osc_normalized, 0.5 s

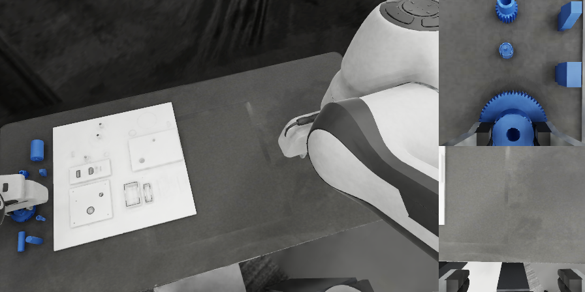R 325 -249 316, -4 -1 -100, -1 -100 1, 77. L 495 477 35, -1 0 -100, -3 -100 0, 33. Camera 167 8 790, 41 -12 -90, -30 -95 -1

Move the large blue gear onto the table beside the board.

[0.000, 0.000, 0.000, 0.000, 0.000, 0.000, -0.99, 0.003, 0.003, 0.003, 0.000, 0.000, 0.000, 0.27]
